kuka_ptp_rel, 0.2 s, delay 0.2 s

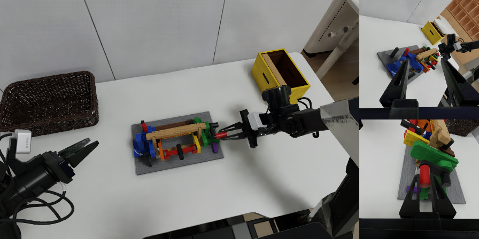R joints 5 113 -43 -11 73 -69, 297 -145 91, 9 96 -27, 97 -2 24, 15. L joints 0 79 -35 -23 -53 -24, 284 197 223, 58 -80 -18, -56 -55 62, 49. Camera 43 44 671, 49 -11 -86, -22 -98 0

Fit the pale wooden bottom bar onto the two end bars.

R: PTP_REL {A1 0.04, A2 0.76, A3 1.12, A4 -2.07, A5 -0.01, A6 0.14}
R: GRIP(0.0)
L: GRIP(49.8)
